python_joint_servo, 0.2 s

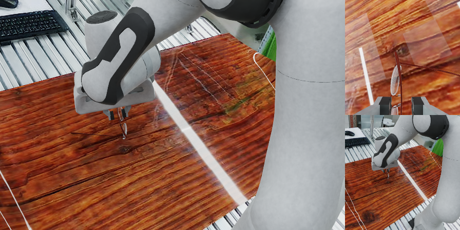R joints 15 26 -10 -133 -10 147 -99, 470 25 66, -18 -19 -96, 33 91 -24, 22. Camera -91 461 789, 48 -55 -69, -56 -79 24
arm.servo_j([0.269, 0.451, -0.169, -2.325, -0.178, 2.558, -1.723])
arm.gripper.move(0.022)

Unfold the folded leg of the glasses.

arm.servo_j([0.264, 0.487, -0.170, -2.322, -0.182, 2.597, -1.721])
arm.gripper.move(0.024)
